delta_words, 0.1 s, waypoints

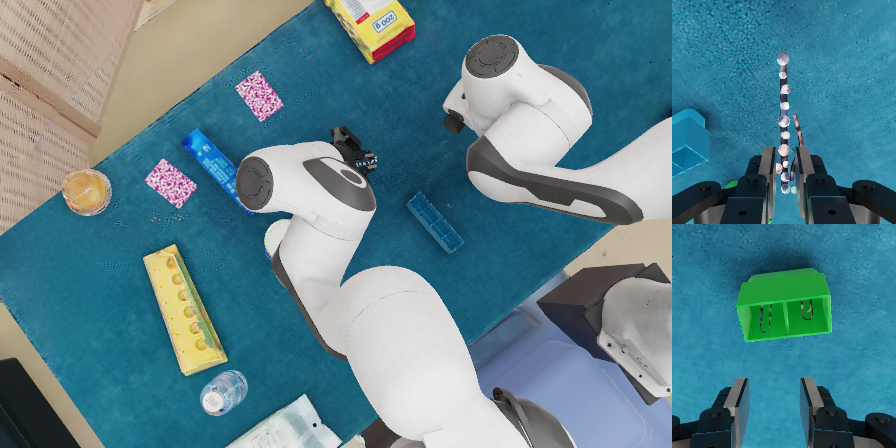R 295 1104 220, 30 92 -23, 58 1 82, 28. L 45 1085 213, 47 85 25, -22 -16 96, 11. Camera 1224, -1 100 10, 100 1 0

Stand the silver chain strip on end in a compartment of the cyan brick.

R right 17 up 8 near 10 tipaway 3 cw 1 tipleft 3 close 1 L right 49 up 19 near 34 tipaway 2 ccw 7 tipright 12 close 11
